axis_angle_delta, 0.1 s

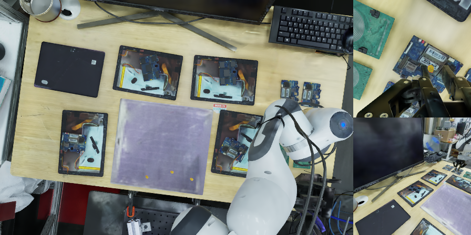R 560 -409 39, 1 2 -100, 88 48 2, 25. Camera 522 1 1103, -1 0 -100, 13 -99 0

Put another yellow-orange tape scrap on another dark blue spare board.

position: -0.2 -0.7 -0.1; rotation: -0.59 0.80 0.11 1.0; gripper: 2.5
